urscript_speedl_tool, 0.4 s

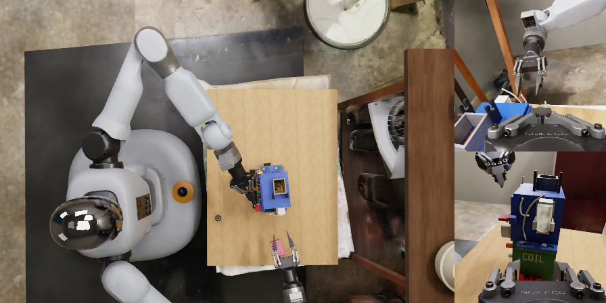R 239 1788 -292, -18 34 92, 98 -5 21, 48. L 137 1707 -165, 44 43 -79, -90 25 -37, 0. Camera 1992, 2 100 1, 100 -2 0

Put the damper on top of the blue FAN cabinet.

speedl(in_tool([-0.126, -0.011, -0.032, 0.13, -0.68, -0.05]), a=5) # right
rq_move(134) # right
speedl(in_tool([0.000, 0.000, 0.000, 0.00, 0.00, 0.00]), a=5) # left
rq_move(255) # left
